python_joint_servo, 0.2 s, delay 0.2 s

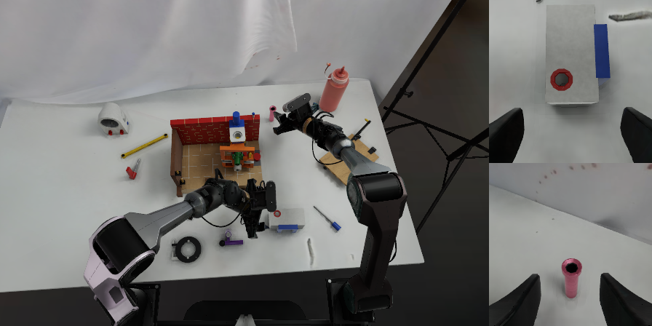R joints 9 125 -81 -72 -23 56, 561 -146 122, 73 47 -49, 55 -84 1, 47. L joints -47 110 -68 -38 37 71, 227 -68 89, -2 -50 -87, -100 3 1, 75. Camera -7 -10 940, 42 0 -91, -3 -100 -1
right.servo_j([0.162, 2.179, -1.415, -1.253, -0.404, 0.982])
right.gripper.move(0.047)
left.servo_j([-0.829, 1.921, -1.182, -0.662, 0.643, 1.234])
left.gripper.move(0.075)

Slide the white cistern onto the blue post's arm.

right.servo_j([0.172, 2.242, -1.441, -1.206, -0.411, 0.932])
left.servo_j([-0.830, 1.921, -1.182, -0.662, 0.640, 1.237])
left.gripper.move(0.076)
